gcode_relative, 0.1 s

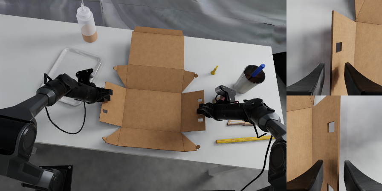R 330 -217 53, 22 48 -85, 6 -87 -48, 27. L 326 180 53, 26 -46 -85, 6 -87 49, 27. Camera -2 14 851, 42 2 -91, 14 -99 5

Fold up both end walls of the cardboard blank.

T1 G91 G1 X0.0 Y1.0 Z1.8 A-0.4 B-0.1 C0.0 S25.5
T2 G91 G1 X0.5 Y-0.1 Z-0.2 A-0.2 B0.3 C0.2 S25.6
